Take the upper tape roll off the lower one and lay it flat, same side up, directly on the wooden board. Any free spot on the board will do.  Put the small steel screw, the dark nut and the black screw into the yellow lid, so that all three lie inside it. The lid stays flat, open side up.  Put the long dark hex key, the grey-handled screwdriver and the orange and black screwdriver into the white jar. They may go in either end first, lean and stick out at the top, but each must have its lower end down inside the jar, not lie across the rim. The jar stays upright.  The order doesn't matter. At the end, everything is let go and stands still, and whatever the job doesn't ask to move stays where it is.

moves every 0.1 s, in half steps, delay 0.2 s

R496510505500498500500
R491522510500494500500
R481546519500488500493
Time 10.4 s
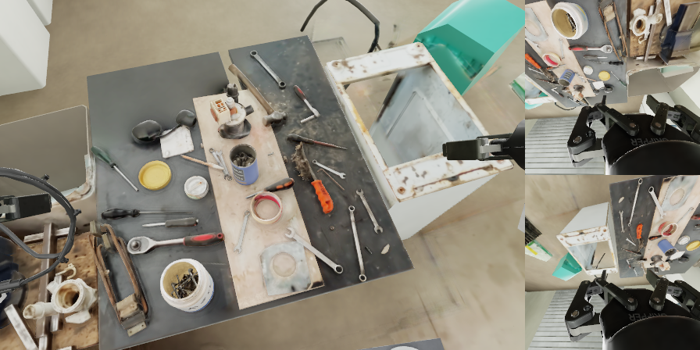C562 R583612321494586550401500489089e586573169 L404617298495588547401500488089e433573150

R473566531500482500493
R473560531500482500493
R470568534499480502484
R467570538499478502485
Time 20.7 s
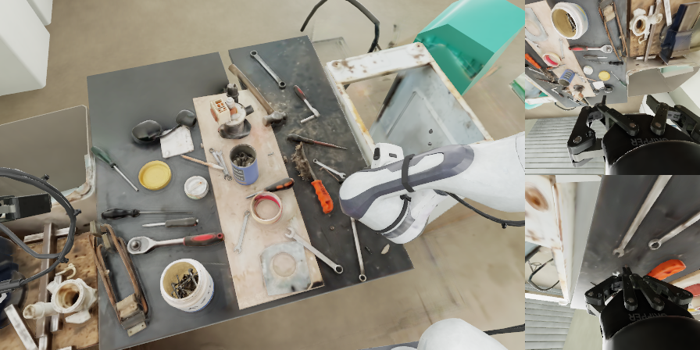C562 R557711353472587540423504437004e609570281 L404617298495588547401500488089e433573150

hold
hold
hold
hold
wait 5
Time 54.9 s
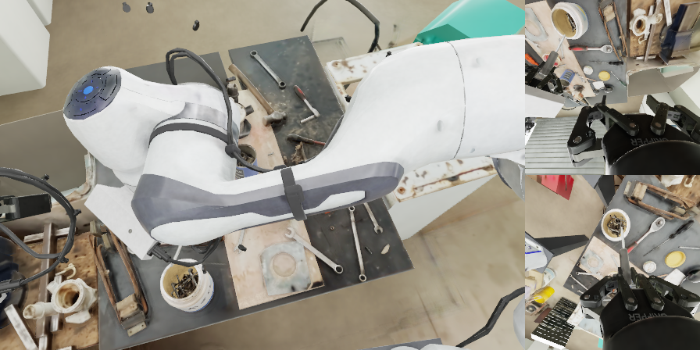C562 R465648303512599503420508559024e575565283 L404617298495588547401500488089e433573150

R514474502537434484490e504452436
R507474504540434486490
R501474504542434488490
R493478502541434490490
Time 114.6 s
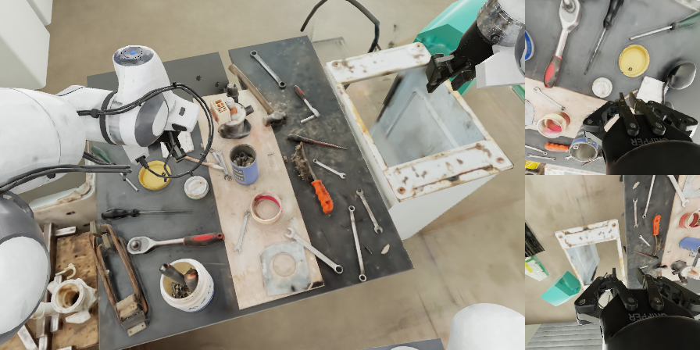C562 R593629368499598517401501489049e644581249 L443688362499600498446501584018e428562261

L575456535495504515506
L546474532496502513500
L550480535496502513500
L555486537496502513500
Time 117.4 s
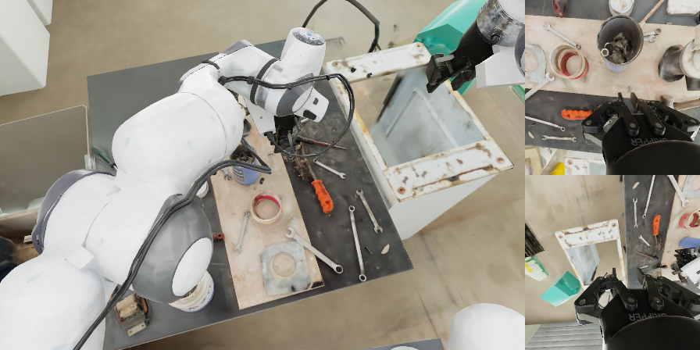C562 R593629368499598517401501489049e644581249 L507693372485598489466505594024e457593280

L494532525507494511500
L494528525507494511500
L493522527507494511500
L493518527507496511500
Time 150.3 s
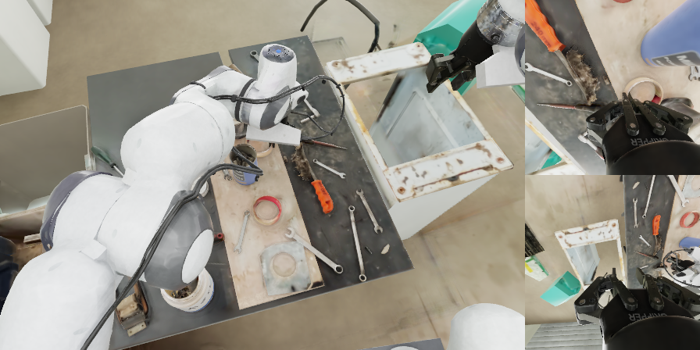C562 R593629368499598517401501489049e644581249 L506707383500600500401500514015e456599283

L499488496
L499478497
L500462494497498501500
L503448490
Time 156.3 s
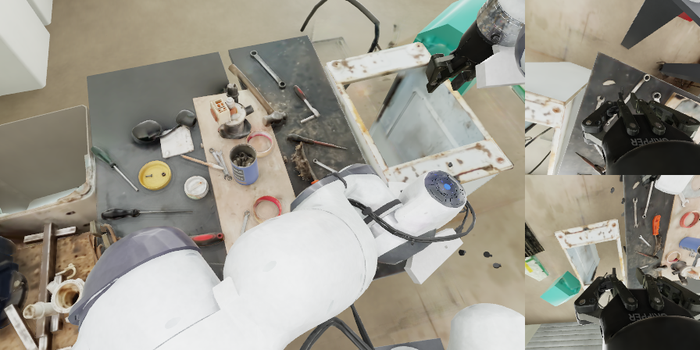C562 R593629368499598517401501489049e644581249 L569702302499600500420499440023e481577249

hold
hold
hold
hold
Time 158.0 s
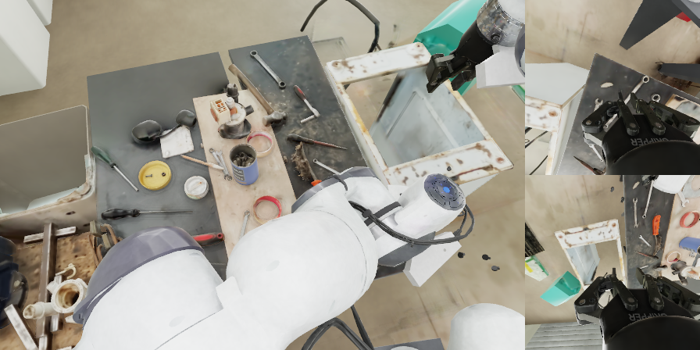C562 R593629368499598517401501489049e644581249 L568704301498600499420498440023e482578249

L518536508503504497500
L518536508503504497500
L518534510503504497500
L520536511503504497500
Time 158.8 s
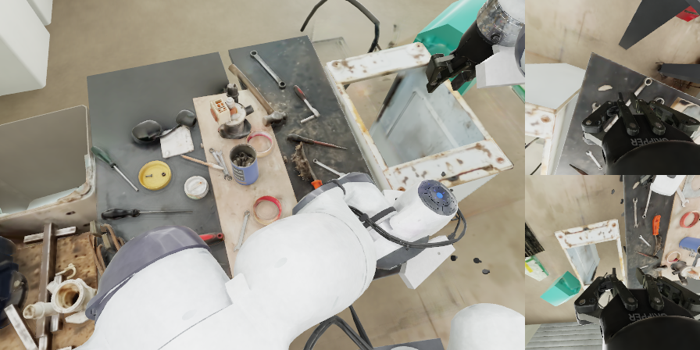C562 R593629368499598517401501489049e644581249 L568709300498600498420497440023e483581250

L521532513503504497500
L521534513503504497500
L522534516503504497500
L524536516503504497500
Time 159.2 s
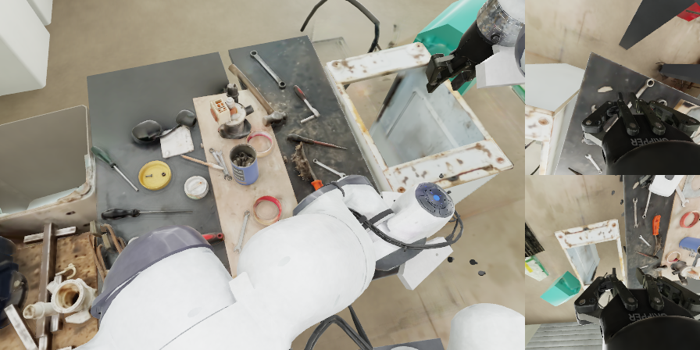C562 R593629368499598517401501489049e644581249 L568712300498600498420498440023e483582251

L526540517503504497500
L500500500500500500500
hold
hold
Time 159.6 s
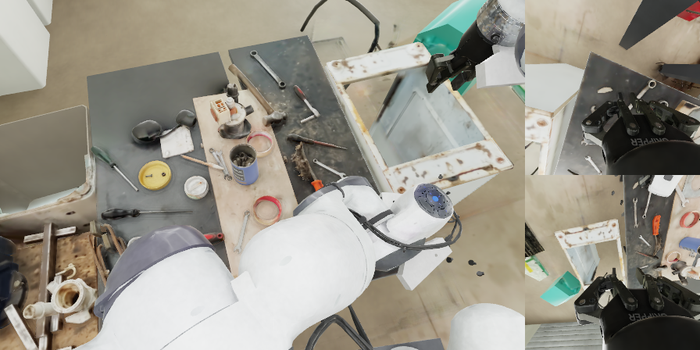C562 R593629368499598517401501489049e644581249 L568712300498600498420497440023e484582251

hold
L500500500500500500477
L500500500500500500477
L500500500500500500477
L500500500500500500492
hold
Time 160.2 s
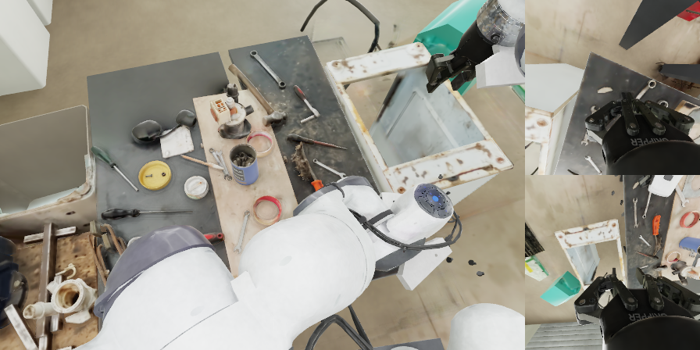C562 R593629368499598517401501489049e644581249 L568712300498600498420497440006e484582251

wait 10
L500496500
L500492500
L500478500
L500468500
L496452501
L494442500
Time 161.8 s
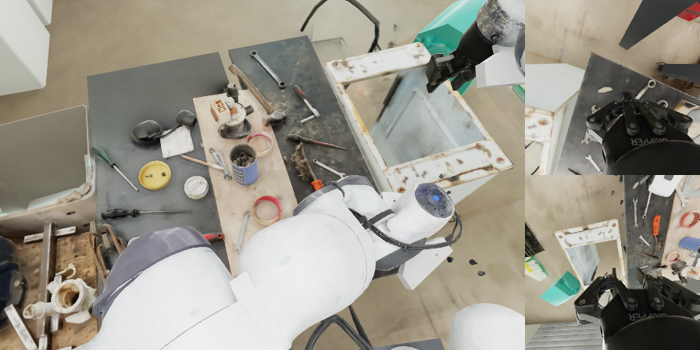C562 R593629368499598517401501489049e644581249 L568711300498600498420497440004e483581250

L475440507
L456442513
L430454522498502499496
L413466529
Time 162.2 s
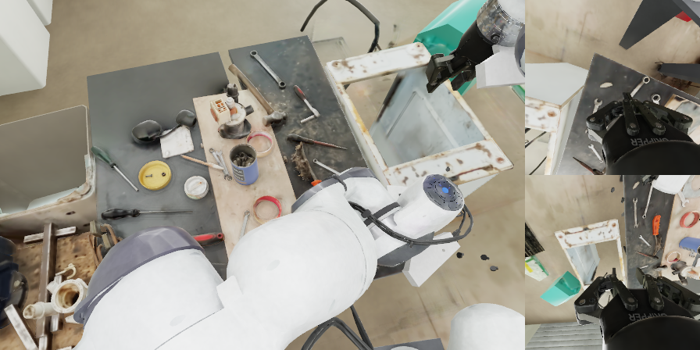C562 R593629368499598517401501489049e644581249 L567703301498600498420498440004e481577249

L409474527498506499496
L409480527499506497496
L412482526499506496496
L414484527499506496496
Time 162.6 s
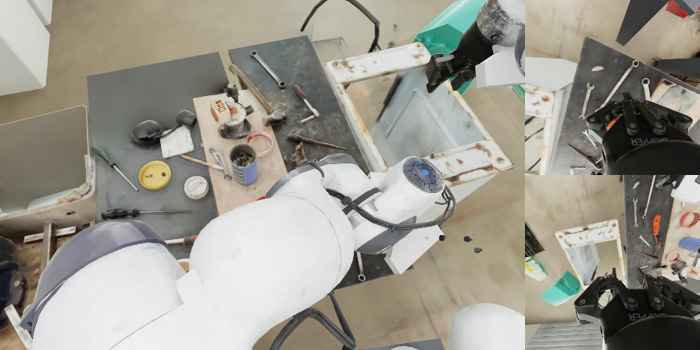C562 R593629368499598517401501489049e644581249 L554697307496600498420496441004e473571249

L439488518500504494496
L441488521500504494496
L438488522502504494496
L428486529502504494496
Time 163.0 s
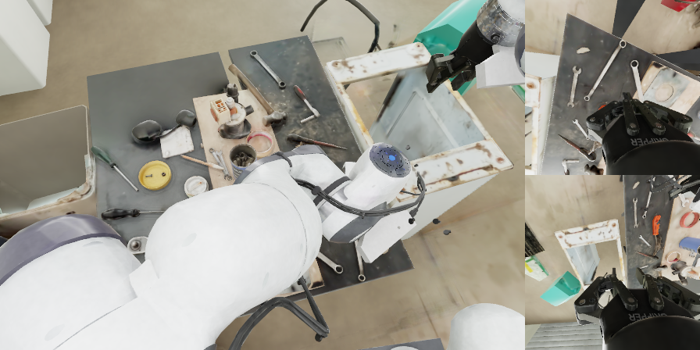C562 R593629368499598517401501489049e644581249 L543696311496600498419495442004e468566249

L445488522502504494496
L440488525501504492496
L437486526501504492496
L427486531502506494496
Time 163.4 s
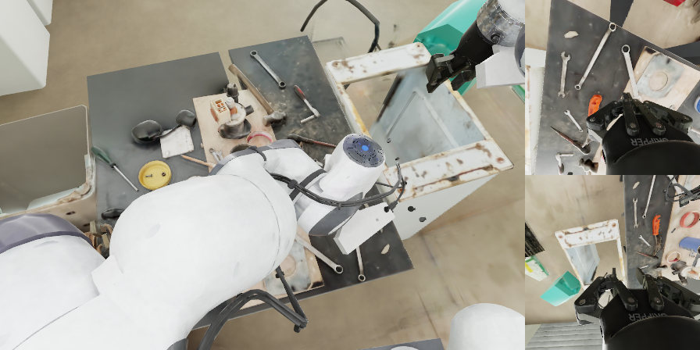C562 R593629368499598517401501489049e644581249 L531694315496600498418495443004e463563248

L444488524502504494496
L441488525502504494496
L439488527502504492496
L429488532502506492496
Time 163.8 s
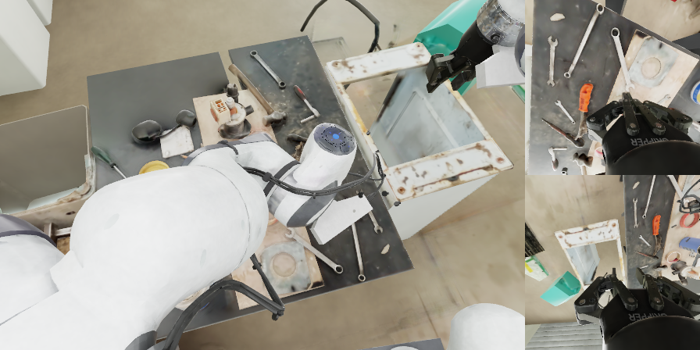C562 R593629368499598517401501489049e644581249 L521693319496600498418495444004e458560248

L445490526502504492496
L443488528502504494496
L440488529502504494496
L431488532502506494496
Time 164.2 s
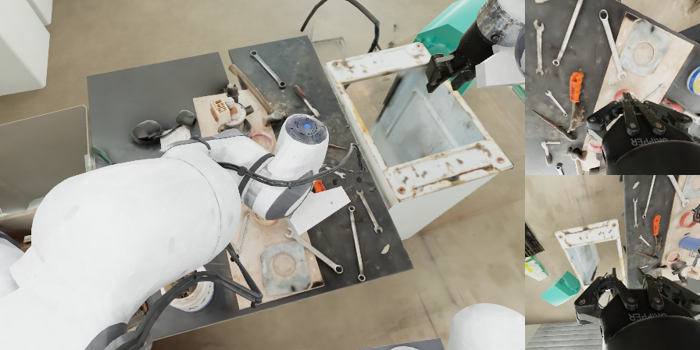C562 R593629368499598517401501489049e644581249 L509692323496600498417496445004e454558247

L447490527502504492496
L443490528502504492496
L438490530504504493496
L428490534504506495496
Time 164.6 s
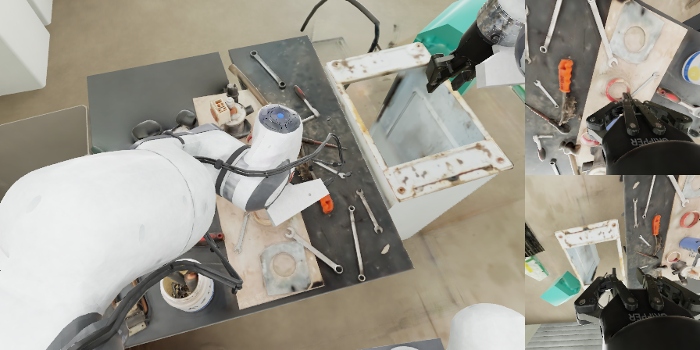C562 R593629368499598517401501489049e644581249 L499691327497600497416496446004e450557247

L447492527504504495496
L444492530504504495496
L441492532504506493496
L430492536504506493496
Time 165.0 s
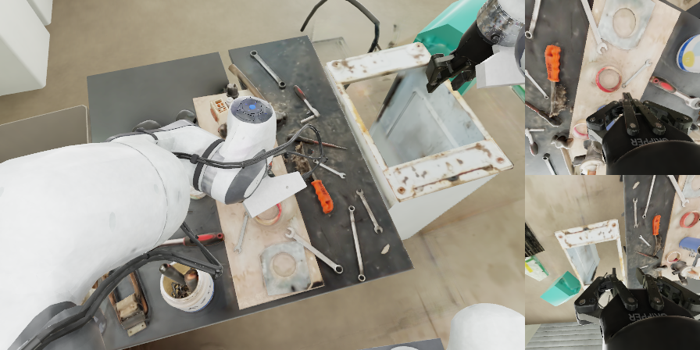C562 R593629368499598517401501489049e644581249 L488690331496600497416496447004e447556247

L446492531504504495496
L441494532504504495496
L441498533504504495496
L429500538504506495496
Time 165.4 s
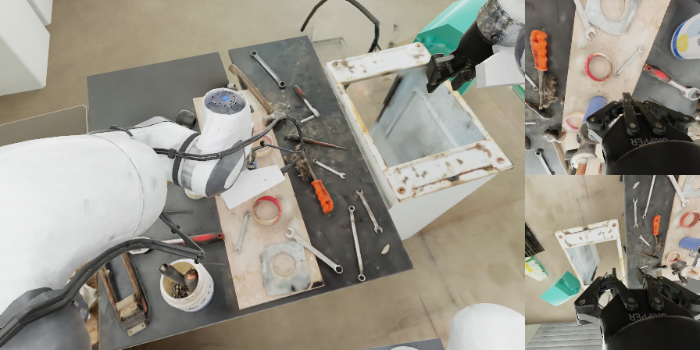C562 R593629368499598517401501489049e644581249 L479690335497600498415496448004e444555248

L448500532504504495496
L443504534504504495496
L442508536504506493496
L432512541504506493496
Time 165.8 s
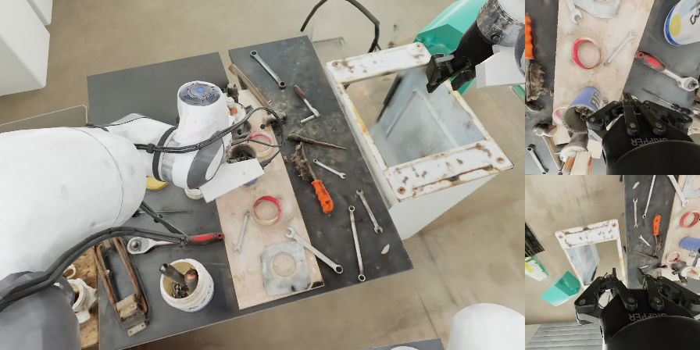C562 R593629368499598517401501489049e644581249 L467690339497600497414496449004e441555249

L446512537504504495496
L443518540503504497496
L442524544505504497496
L433528552506506496496
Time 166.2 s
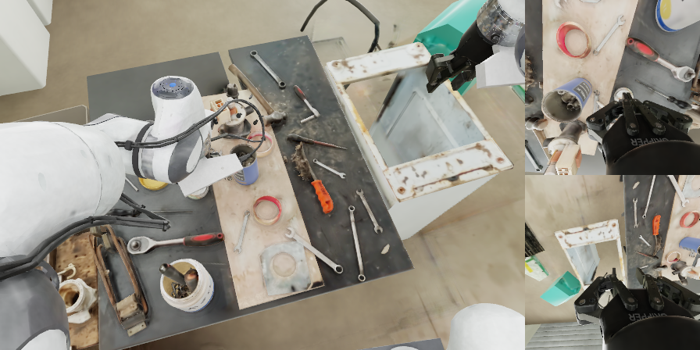C562 R593629368499598517401501489049e644581249 L457690342498600497413497450004e439555250

L449526547504504495496
L442528551503504497496
L440528556503504497496
L430530566505506497496
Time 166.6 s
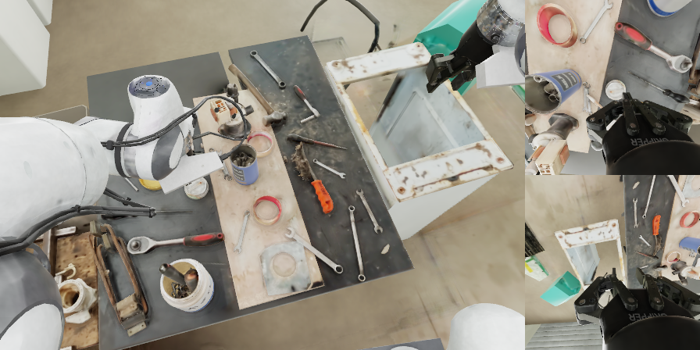C562 R593629368499598517401501489049e644581249 L446692344499600498413498451004e436556252

L447526561505506497496
L442528561505504497496
L438530562503504497496
L429532565505506497496
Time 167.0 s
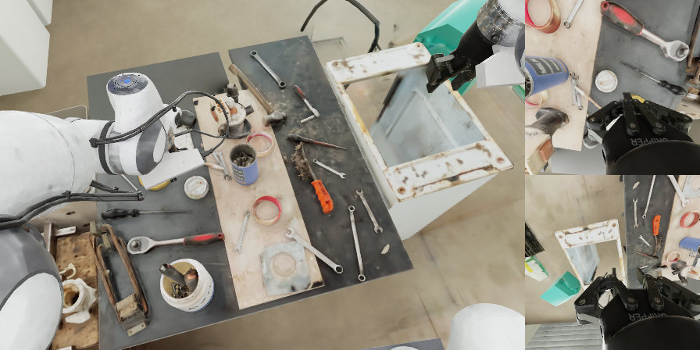C562 R593629368499598517401501489049e644581249 L436694348499600498412498452004e433558255

L424540566504506499496
L431544564504504499496
L447544559
L466548552503504497496
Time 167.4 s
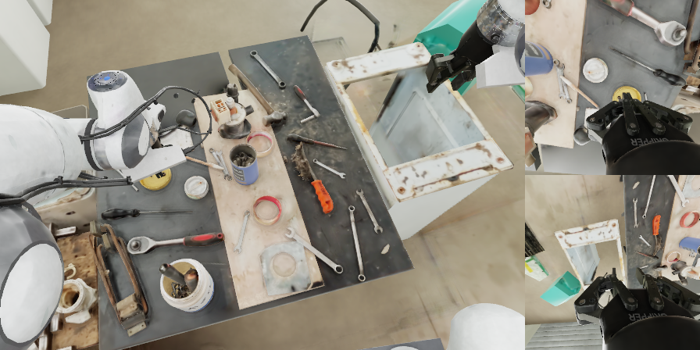C562 R593629368499598517401501489049e644581249 L425697353499600498412498453004e431561260

L481550546503504497496
L488548542505504497496
L494538538505504497496
L499534535505504497496
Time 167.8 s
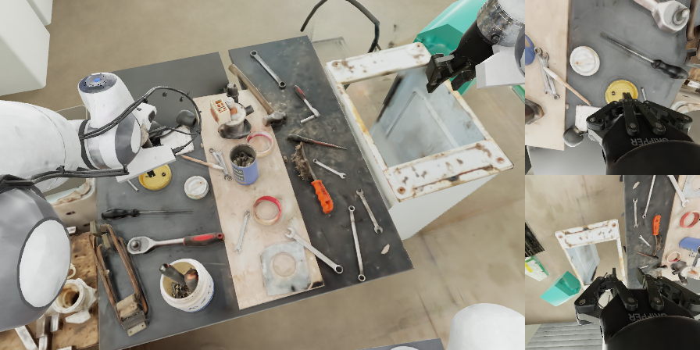C562 R593629368499598517401501489049e644581249 L420701355499600498411498454004e430564264

L500530534
L500530534
L502534532
L502530532
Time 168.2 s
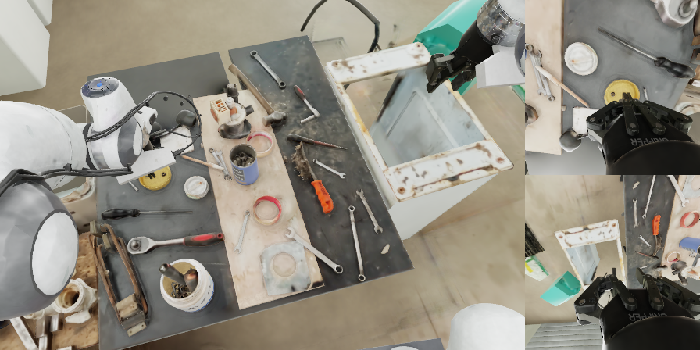C562 R593629368499598517401501489049e644581249 L419705356499600498411498454004e430566266

L502530532
L502528532
L502524532
L502520532
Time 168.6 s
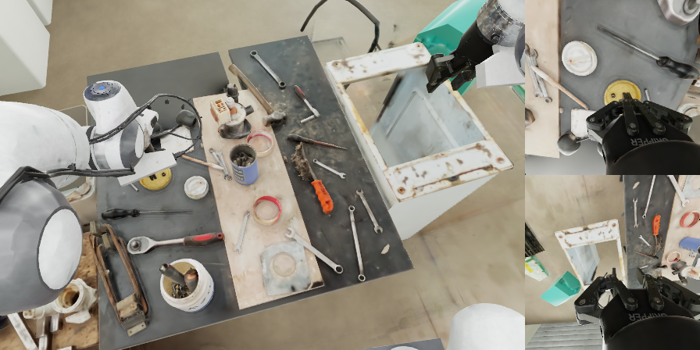C562 R593629368499598517401501489049e644581249 L419707356499600498411498454004e430567267

L502518532
L500516532
L500516525
L499512516
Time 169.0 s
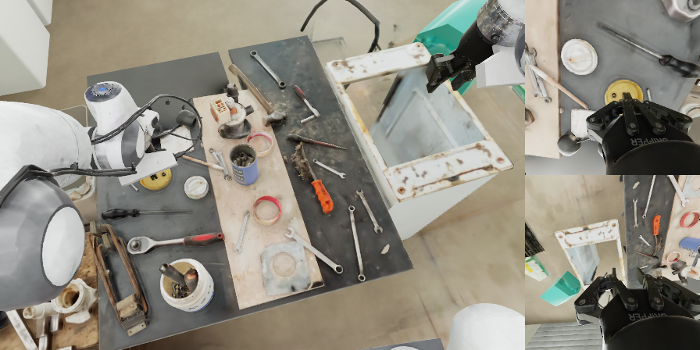C562 R593629368499598517401501489049e644581249 L420708358500600499411499455004e430568268

L501508509
hold
L503496499
L501494498
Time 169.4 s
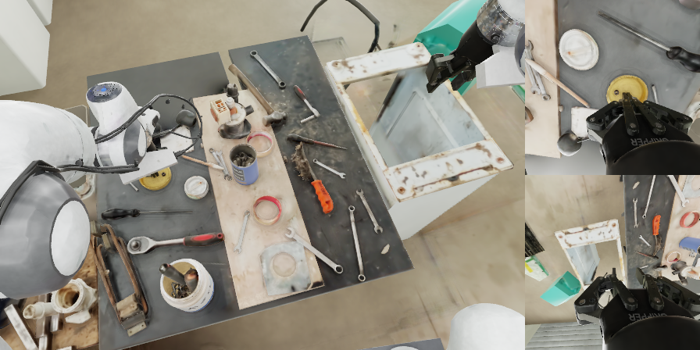C562 R593629368499598517401501489049e644581249 L419711360500600500411500455004e429570270

L499494496
L499494496
L499496496
L499496496
L499496496
L499496496
L499496496
L499496496
L499496496
L499496496
L499496496
L500498494
L500498494
L500500494
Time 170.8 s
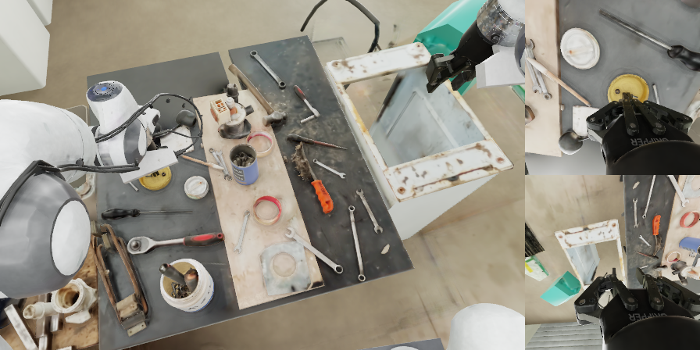C562 R593629368499598517401501489049e644581249 L420710361500600500411500455004e429570270

L500500494
L499500496
hold
hold
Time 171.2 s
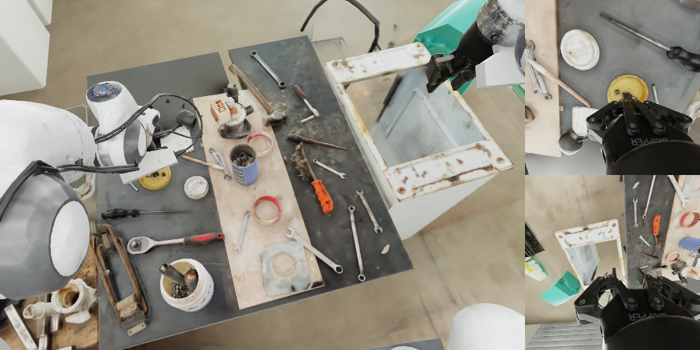C562 R593629368499598517401501489049e644581249 L420710360500600500411500455004e429570270

hold
hold
L500500500499500502514
L500500500499500502509
L500492500499500502509
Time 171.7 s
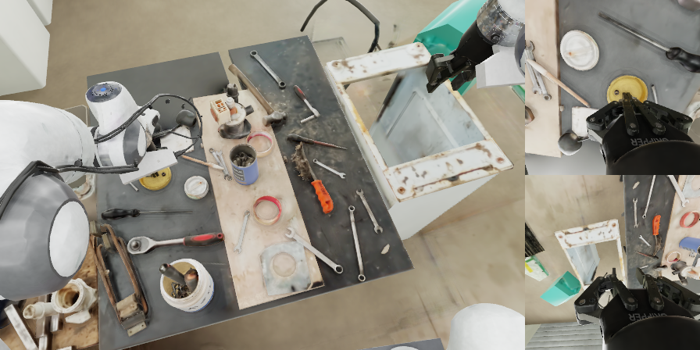C562 R593629368499598517401501489049e644581249 L420710360500600500411500455004e429570270

L500484500
L499466496501500503500
L499448491501502503500
L495426477509508505508
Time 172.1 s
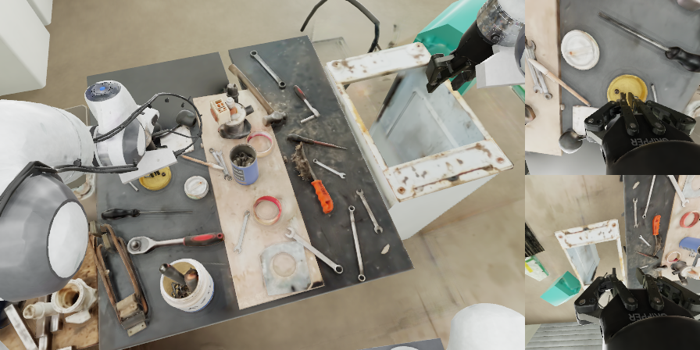C562 R593629368499598517401501489049e644581249 L419709360501600500411501455013e429569269

L493410462514512509508
L487400441523520514524
L483396427531524516517
L483398415535528515532
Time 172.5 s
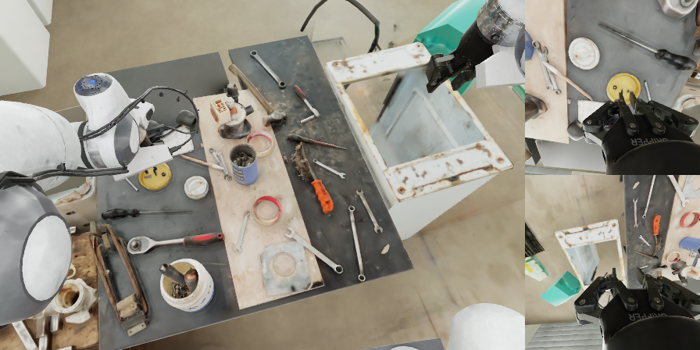C562 R593629368499598517401501489049e644581249 L419699358499600505409501458020e429563262

L483400408537530514521
L484404407540530513523
L485406409541532511511
L491416417539530508507
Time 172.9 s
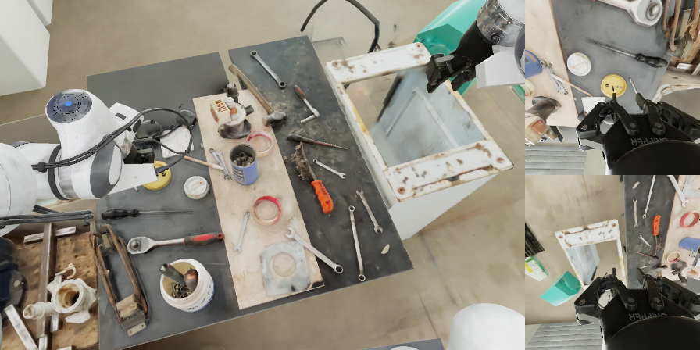C562 R593629368499598517401501489049e644581249 L414683347493597524404500471053e427551241

L492422426535528507500
L494438446528522505500
L495452463522516505500
L497466484513510504500
